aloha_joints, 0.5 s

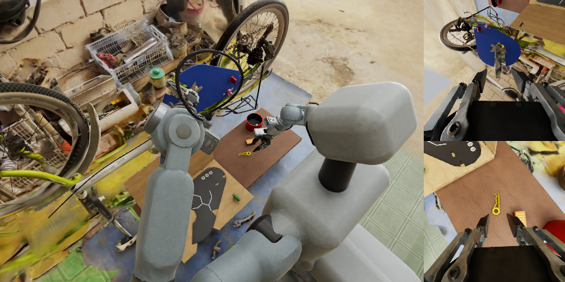R joints -58 31 0 100 15 -33 -41, 402 -248 201, 27 40 -88, 86 -50 4, 40. L joints -107 -23 92 -116 -20 -22 62, 418 137 846, 63 -49 -60, 1 78 -62, 54. Camera -18 423 1436, 41 -36 -84, -67 -74 0
[-1.867, -0.394, 1.610, -2.028, -0.349, -0.393, 1.088, 0.53, -1.013, 0.543, 0.003, 1.746, 0.262, -0.567, -0.710, 0.39]

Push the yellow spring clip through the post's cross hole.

[-1.867, -0.394, 1.610, -2.028, -0.349, -0.393, 1.088, 0.54, -0.961, 0.549, -0.046, 1.700, 0.283, -0.563, -0.739, 0.39]
